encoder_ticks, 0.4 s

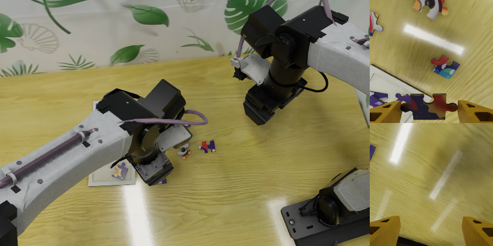R joints 18 85 65 -71 0 -8, 233 -233 130, -1 0 -100, 43 -90 -1, 55. L joints -54 104 75 -59 0 15, 200 41 82, 3 -3 -100, -93 -37 -1, 50. Camera -14 23 753, 38 -11 -92, -28 -96 0
2253,3012,2789,1241,2051,1962,55,1436,3230,2897,1380,2048,2216,50

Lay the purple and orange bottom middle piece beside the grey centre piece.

2253,3012,2789,1241,2051,1962,56,1359,3349,3000,1371,2052,1606,47
